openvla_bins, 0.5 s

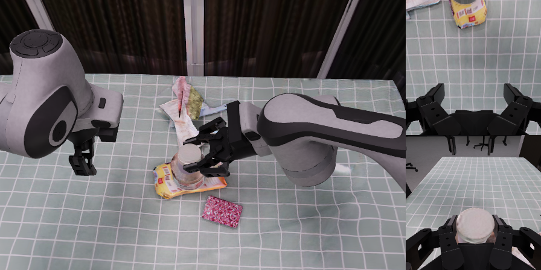R -27 45 847, -87 27 41, -3 -86 51, 50. L -229 37 809, 0 51 86, -6 86 -50, 85. Camera 887, 0 -50 -86

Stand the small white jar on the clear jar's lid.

128 127 128 128 128 128 254 128 128 128 128 128 128 255
